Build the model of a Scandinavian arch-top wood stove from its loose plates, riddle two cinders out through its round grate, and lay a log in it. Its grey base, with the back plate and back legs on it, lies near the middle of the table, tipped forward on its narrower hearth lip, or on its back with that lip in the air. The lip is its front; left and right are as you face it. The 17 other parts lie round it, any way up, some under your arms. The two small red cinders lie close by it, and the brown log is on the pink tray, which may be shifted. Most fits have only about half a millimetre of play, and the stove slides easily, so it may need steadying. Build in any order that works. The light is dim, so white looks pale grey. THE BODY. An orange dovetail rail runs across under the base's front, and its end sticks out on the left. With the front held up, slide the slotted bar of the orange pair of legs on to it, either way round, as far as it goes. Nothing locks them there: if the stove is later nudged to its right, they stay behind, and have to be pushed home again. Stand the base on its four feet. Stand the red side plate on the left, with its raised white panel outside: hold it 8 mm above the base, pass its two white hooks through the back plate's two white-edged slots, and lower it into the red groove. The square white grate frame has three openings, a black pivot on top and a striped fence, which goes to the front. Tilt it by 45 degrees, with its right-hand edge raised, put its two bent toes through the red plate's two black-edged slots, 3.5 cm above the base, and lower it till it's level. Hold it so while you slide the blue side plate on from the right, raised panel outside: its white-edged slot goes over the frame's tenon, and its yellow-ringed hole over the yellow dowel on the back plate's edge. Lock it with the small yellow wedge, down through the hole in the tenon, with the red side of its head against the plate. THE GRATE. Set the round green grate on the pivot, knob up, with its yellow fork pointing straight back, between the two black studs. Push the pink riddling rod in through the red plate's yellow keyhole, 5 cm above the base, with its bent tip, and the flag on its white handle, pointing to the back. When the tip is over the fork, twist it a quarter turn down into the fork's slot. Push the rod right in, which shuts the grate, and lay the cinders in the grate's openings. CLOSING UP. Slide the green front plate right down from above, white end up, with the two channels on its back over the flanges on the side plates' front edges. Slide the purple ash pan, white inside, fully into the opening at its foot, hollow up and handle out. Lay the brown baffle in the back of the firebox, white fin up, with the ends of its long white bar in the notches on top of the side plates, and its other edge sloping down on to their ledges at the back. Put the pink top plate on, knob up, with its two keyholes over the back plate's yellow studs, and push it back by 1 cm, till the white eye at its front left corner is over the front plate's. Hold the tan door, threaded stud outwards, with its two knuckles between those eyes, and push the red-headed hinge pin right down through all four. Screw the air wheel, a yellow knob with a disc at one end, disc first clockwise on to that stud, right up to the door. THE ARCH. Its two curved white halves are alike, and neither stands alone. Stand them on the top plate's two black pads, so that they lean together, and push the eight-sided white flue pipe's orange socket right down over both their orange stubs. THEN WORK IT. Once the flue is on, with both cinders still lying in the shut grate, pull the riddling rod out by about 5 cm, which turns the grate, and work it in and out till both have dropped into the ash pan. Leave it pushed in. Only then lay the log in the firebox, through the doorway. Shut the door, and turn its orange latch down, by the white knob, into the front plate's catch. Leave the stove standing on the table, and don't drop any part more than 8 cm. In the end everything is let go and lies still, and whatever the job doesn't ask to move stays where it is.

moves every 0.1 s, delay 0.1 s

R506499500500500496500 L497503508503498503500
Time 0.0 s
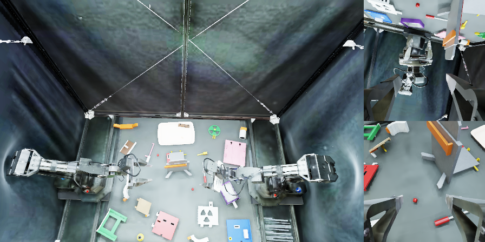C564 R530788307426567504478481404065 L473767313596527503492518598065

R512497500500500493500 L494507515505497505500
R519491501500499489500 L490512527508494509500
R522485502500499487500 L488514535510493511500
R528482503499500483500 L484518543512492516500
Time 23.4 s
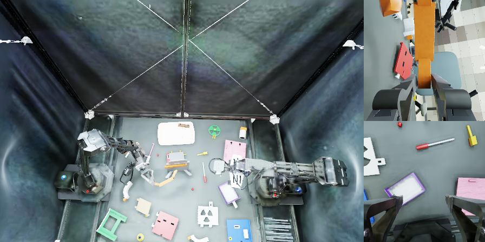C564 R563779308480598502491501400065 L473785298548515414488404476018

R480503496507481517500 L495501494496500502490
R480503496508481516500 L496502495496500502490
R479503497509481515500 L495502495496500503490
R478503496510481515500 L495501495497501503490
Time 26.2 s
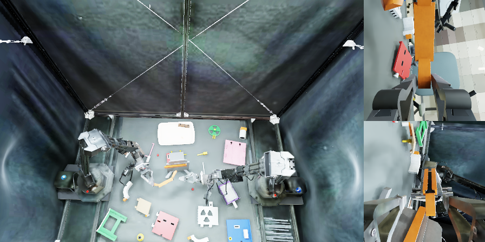C564 R503788305403520489519597515055 L473785297548514414489403478018

R493497500503498506500 L498500498
R496496501501499504500 L498500498
R499496502 L498500498
R500496501 L498501498
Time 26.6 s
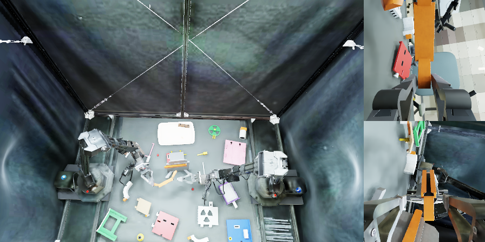C564 R501788305402517487514597518055 L473785297548514413489403478018

R500496501 L498501498
R500496501 L498501498
R500496501
R501497501
R501497501
R501496501
R501497501
R501497501
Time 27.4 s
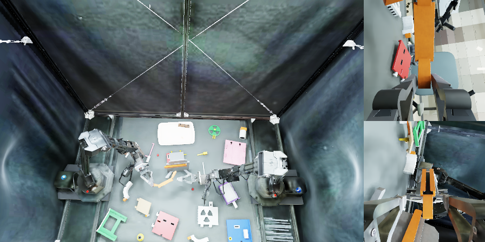C564 R501788305402516487514597518055 L472786296548513413489403479018

R500496501
R500497501
R500497501
R500497502
R500497502
R500498501
R501498501
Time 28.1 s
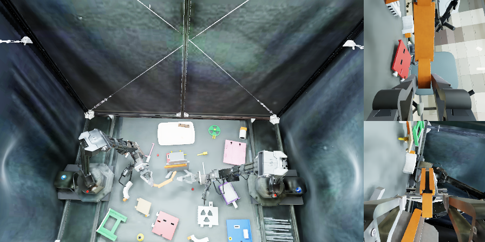C564 R501788305402516487513597518055 L472786296548513413489403480018

R500498500
R500498500
R500498500
R500498500
hold
R500498500
R500498500
hold
hold
hold
R500498500
R500498500
R500498500
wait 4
R492502497
R484506495500499499500
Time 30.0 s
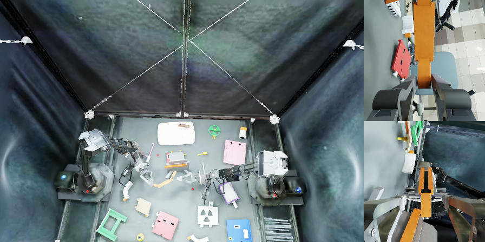C564 R501787305402515488512598518055 L472786296548513413489403480018

R486507494
R487509493
R487509493
R485508492
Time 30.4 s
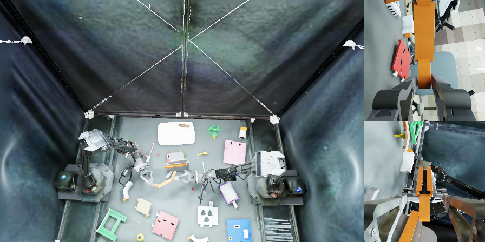C564 R496787306402515488512598518055 L472786296548513413489403480018

R487509492
R491507493
R492507493
R491507493
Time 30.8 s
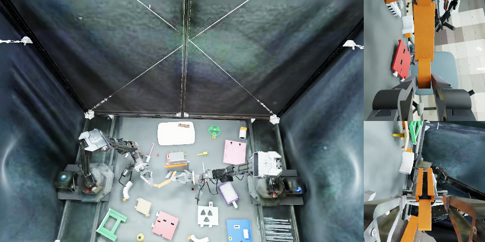C564 R492788305402515488512598518055 L472786296548513413489403480018

R491508493
R494507494
R496506494
R498503495
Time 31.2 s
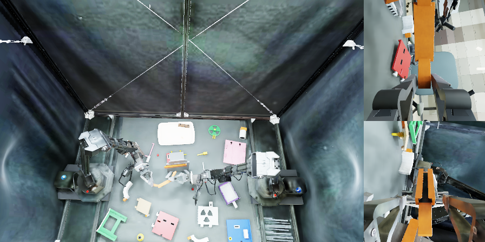C564 R490788305402515488512598518055 L472786296548513413489403480018

R498502497500499500500
R498502497
R498502497
R499503497
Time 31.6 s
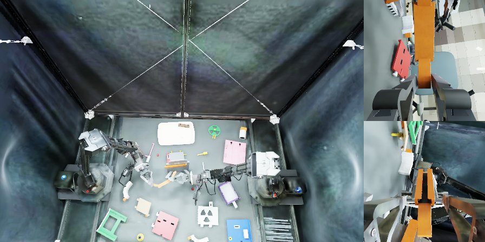C564 R490788305402515487512598518055 L472786296548513413489403480018

R499504498
R499503498
R499503497
R499503497
R499503498
R499503498
R499502498
R499501498
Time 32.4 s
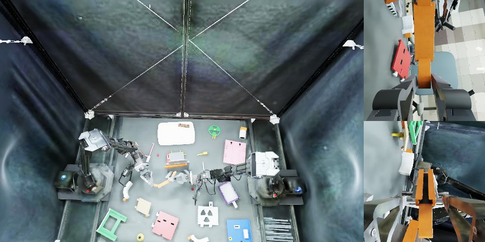C564 R490788305402515487512598518055 L472786296548513413489403480018

R500501498
R500501498
R500501498
R500501498
R500501498
R500501498
R500500498
hold
R500501498
hold
R500500498
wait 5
R500500500500500499460
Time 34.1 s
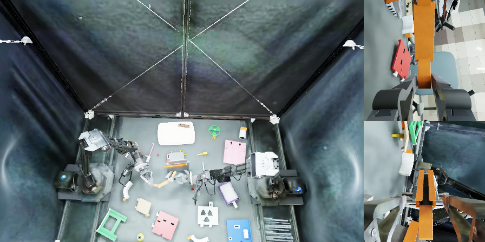C564 R490788304402515487512598518055 L472786296548513413489403480017

R500501499500500499460
R500500500500500500460
R501500501500500500473 L501499501
R501501501500501500473
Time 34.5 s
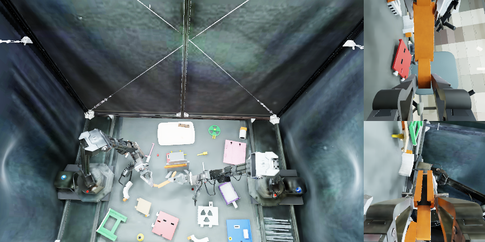C564 R490788304402515487512598518028 L472786296548513413490403480018

R501501501500501500473
hold
hold
hold
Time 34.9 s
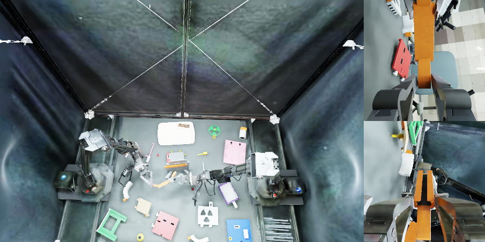C564 R490788304402515487512598518028 L472786296547513413490403480017

R501501501
R501501502
hold
R501501501
hold
R501501502
R501501502
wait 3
R501501502 L501499500500500500517
R501502501 L500499500500500500517
L500499500500500500514
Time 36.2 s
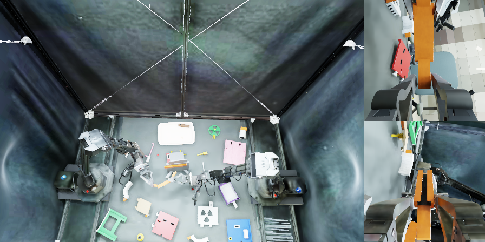C564 R490788304402515488512598518028 L473786296548513413490403480031

hold
L498501499
L498501499
L498501499
L498501499
L498501499
L498501499
L498501499
L498501499
L498501499
L498501499
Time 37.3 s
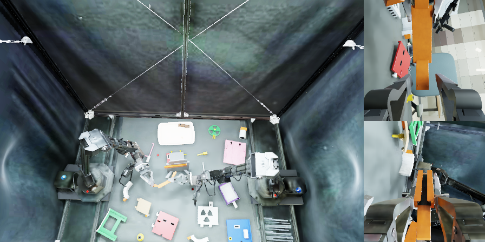C564 R490789304402515487513598518028 L473785296549512414489403480033

hold
hold
hold
L497500505
L495499510
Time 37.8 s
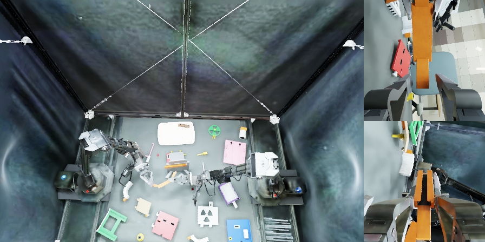C564 R490789304402515487513598518027 L472786296547513413489403480033

L492497518
L490497525
L488496527503503498500
L487495525505507495500
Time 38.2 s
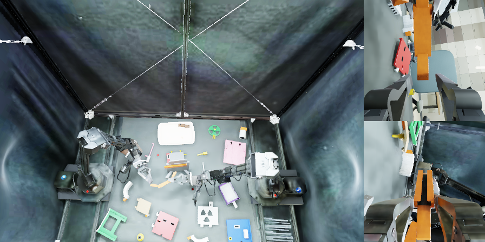C564 R490789304402515487513598518028 L468785303546513412488403479033

R501489500 L488495520508513491500
R502478500 L490496516511517488500
R511469500498500500490 L490497514512519487500
R519465499495501501490 L490498513512519487500
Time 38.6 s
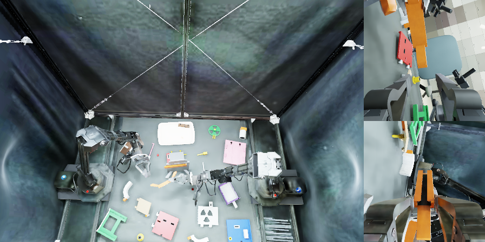C564 R491785304402517487514597517028 L464783308531518407472408472033

R523473500487504499490 L490498513511520487500
R524482499480505498490 L491498512512520486500
R526490498476506497490 L491498511512520486500
R529494496475506497490 L491497510512521486500
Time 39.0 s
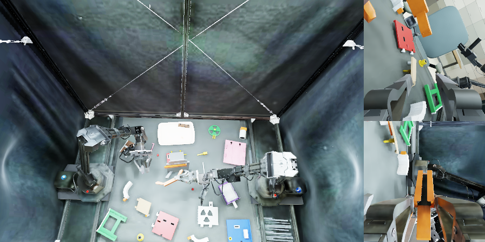C564 R500779304402518490518598495028 L459783312513528405450419469033

R531496494475506497490 L491496511513521486500
R532498492475506497490 L492496512513521486500
R528500493474506496490 L492495513513520486500
R524502494474506496490 L492494512513520485500
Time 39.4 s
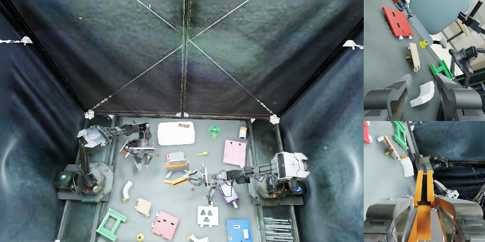C564 R511779303402520494521590463028 L454783316495540408431432474033

R517503494475505496490 L492494512514520485500
R511504494475505496490 L493494513514521485500
R501506494475506497490 L493495513514521485500
R494509494475507496490 L493495513514521484500
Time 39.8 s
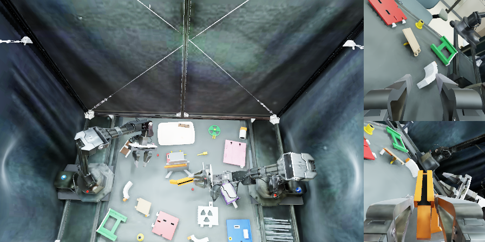C564 R515780302403523496520573434028 L450783320482554418416449485033

R480511493475507496490 L494494513514520484500
R468511494475508496490 L494494514514520484500
R458511495476508497490 L494494515514520484500
R452511494476507497490 L495494515514520484500
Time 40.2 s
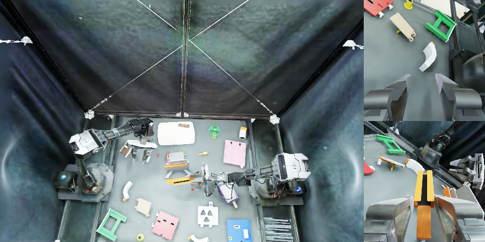C564 R509784302404526498515551415028 L446783324475567430407463499033

R450512494476507497490 L496494515515520484500
R451511493476507497490 L496494514515520484500
R454511493475508497490 L495495514514520484500
R459513493475508497490 L493496514514520485500
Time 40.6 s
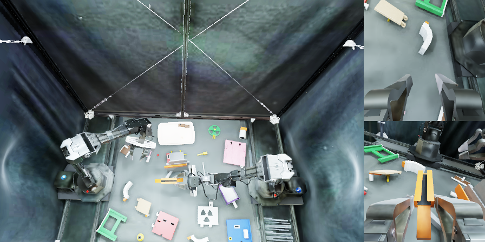C564 R493789302405531501506521403028 L444782329474581448404480517033

R464515493482505498490 L493496514514520485500
R469516493488503499490 L493496513514520485500
R476519493494500501490 L493496513513521485500
R481521493 L493496513513521485500
